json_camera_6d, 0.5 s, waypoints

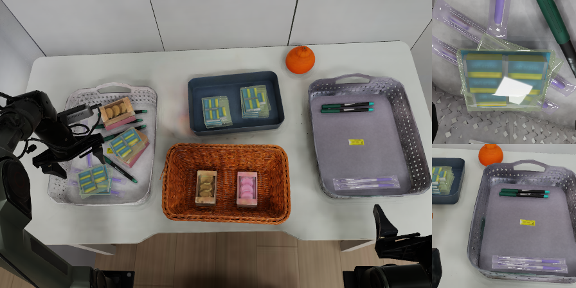R 332 112 568, -1 -61 79, 99 -9 -6, 100. L -336 54 841, 14 57 81, 93 -36 10, 94. Camera 864, -6 -40 -92
{"right": {"position": [0.332, 0.112, 0.568], "rotation": [-0.109, -0.787, -0.607, 0.994, -0.094, -0.057], "gripper": 0.100}, "left": {"position": [-0.336, 0.054, 0.841], "rotation": [-0.344, -0.737, 0.582, 0.929, -0.356, 0.097], "gripper": 0.094}}

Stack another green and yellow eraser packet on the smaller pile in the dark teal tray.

{"right": {"position": [0.332, 0.112, 0.568], "rotation": [-0.110, -0.787, -0.607, 0.994, -0.094, -0.057], "gripper": 0.100}, "left": {"position": [-0.327, 0.088, 0.881], "rotation": [-0.326, -0.664, 0.673, 0.929, -0.356, 0.099], "gripper": 0.100}}
